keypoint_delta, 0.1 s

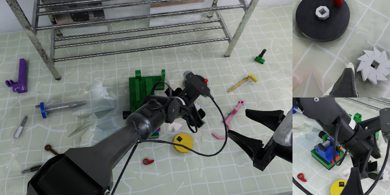R 210 454 181, -65 43 63, 69 -2 73, 60. L 144 619 307, 51 76 40, 62 0 -79, 63. Camera 676, 0 88 48, 100 0 0

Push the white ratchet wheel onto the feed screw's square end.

R500500500503500503497500497 L500501501502500495497501502
